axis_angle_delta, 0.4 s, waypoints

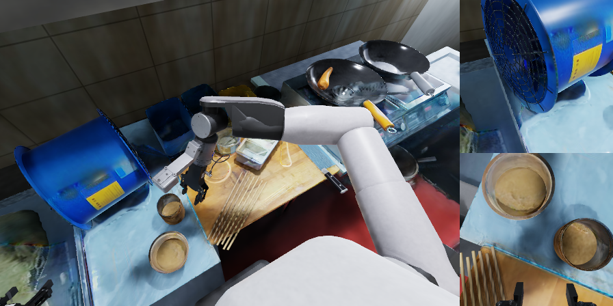R 412 24 147, -13 38 -91, 94 34 0, 45. L 361 433 184, 73 -30 -61, -36 -93 3, 70. Camera 113 58 746, 51 -29 -81, -49 -87 0

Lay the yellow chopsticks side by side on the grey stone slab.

right position: 6.7 -9.2 -1.8; rotation: 0.54 -0.84 0.00 25.1; gripper: 4.6
